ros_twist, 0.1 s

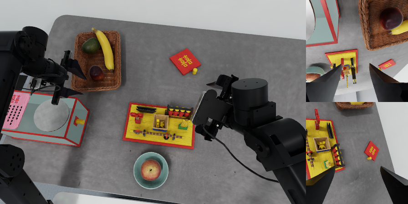R 375 -116 256, 57 37 -73, 82 -27 50, 84. L 415 272 183, 13 -45 -88, 99 -4 16, 49. Camera 144 5 765, 38 4 -92, 11 -99 0

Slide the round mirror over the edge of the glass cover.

right_twist: {linear: {x: 0.013, y: 0.032, z: -0.005}, angular: {x: 0.14, y: 0.11, z: -0.13}}
right_gripper: {position: 0.084}
left_twist: {linear: {x: -0.003, y: 0.073, z: -0.002}, angular: {x: -0.02, y: -0.08, z: 0.02}}
left_gripper: {position: 0.050}
